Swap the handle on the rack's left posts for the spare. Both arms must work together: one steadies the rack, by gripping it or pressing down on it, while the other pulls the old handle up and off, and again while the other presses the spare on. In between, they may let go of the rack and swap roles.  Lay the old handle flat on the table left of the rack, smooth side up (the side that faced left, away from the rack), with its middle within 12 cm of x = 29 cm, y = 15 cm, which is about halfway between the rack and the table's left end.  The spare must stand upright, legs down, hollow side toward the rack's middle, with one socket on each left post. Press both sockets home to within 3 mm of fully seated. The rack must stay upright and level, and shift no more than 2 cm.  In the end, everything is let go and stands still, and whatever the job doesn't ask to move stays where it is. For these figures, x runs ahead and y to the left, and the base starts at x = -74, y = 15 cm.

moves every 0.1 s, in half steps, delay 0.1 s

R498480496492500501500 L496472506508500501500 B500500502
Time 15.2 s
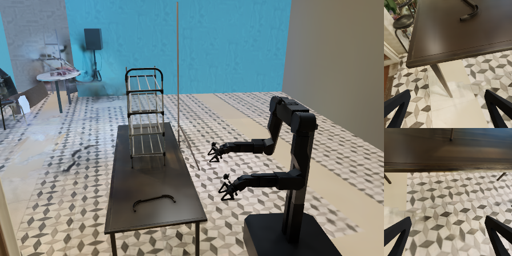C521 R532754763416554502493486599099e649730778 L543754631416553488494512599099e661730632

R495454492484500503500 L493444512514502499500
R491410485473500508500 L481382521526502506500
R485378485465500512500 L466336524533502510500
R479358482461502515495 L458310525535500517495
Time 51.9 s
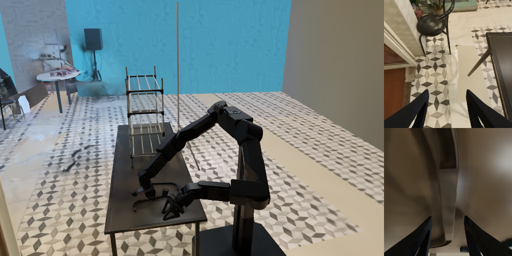C521 R437769647530595512463499593043e467681689 L465720535427567485480501598050e574679526

hold
hold
hold
hold
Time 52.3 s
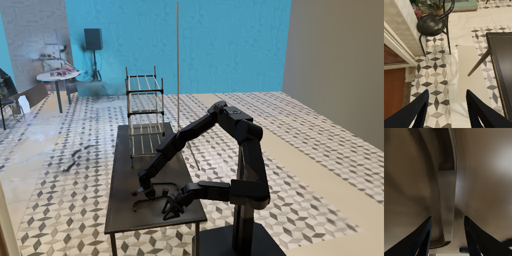C521 R437769647529595512463499593043e467681689 L465720535427567485480501598050e574679526

hold
hold
hold
hold
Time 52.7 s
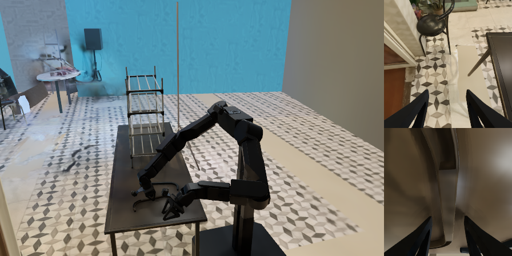C521 R437769647529595512463499593043e467681689 L465720535427567485480501598050e574679526

R500500500500500500460
R500500500500500500460
R498500499499500502473
R498500499499500502488
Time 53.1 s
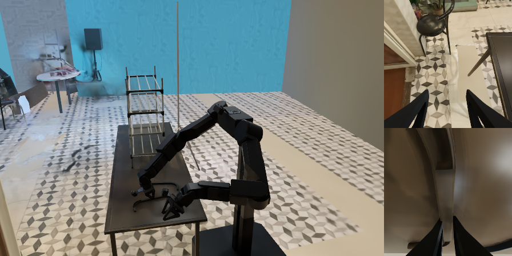C521 R437769647529595512463499593013e467681689 L465720535427567485480501598050e574679526

R499500502500500500488
R499500502500500500488
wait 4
R501470498
R501442498
R493392502491488508490
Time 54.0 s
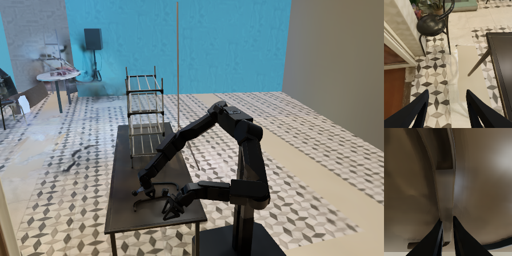C521 R438768646530595513464499593013e467681689 L465720535427567485480501598050e574679526

R489360509487478517490
R497366512480462525490
R506388508474454530490e477418598
R521412508475452528490e488426588
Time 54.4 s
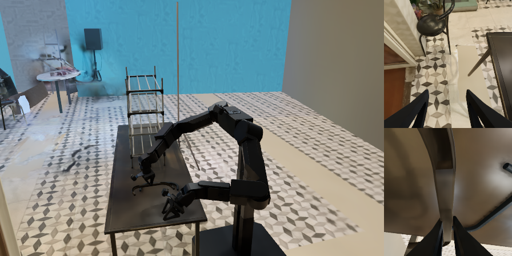C521 R434745648518598508454501589013e461669706 L465720535427567485480501598050e575679526

R515418521481452530490
R511420520478454531490
R511422520480456532490
R511418520483458535490
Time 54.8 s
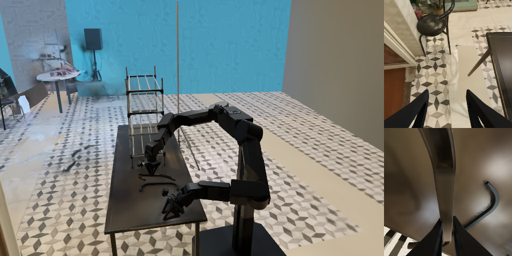C521 R436727650493599491425500566013e460655725 L465720535427567485480501598050e575679526

R509416519485458537490
R513416520487458536490 L500482521501504502500
R510418524489462538490 L500464544500506506500
R508416521490464541490 L496428582502512513500
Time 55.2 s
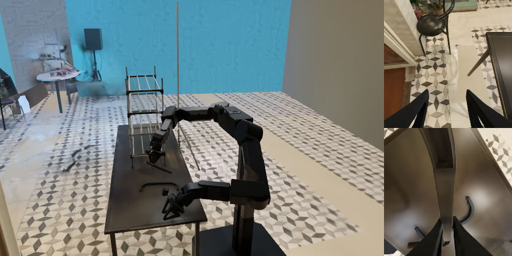C521 R437710653471593475410483541013e464647739 L465719536427567485480500598050e575679526

R510418522492464541490 L495406609501518519500
R510414522494464542490 L489390622501520523500
R509412526496466543490 L488386626503520524500
R507404525497466545490e541476564 L488388632503522524500
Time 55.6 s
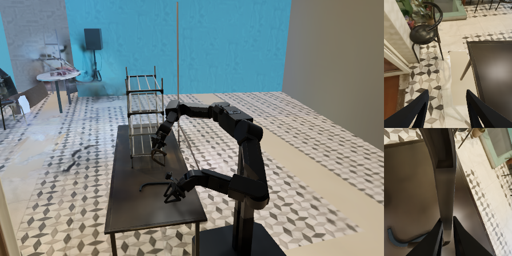C521 R438693656453579460412457518013e469639751 L466703553421560491487498599050e572679527

R509402528500468544490e544478563 L492392633503524524500
R505388525497470545490 L492396631503522524500e429534527
R505380526500470548490 L495398630504522522500e415534533
R502366528500470550490 L494396634508522523500
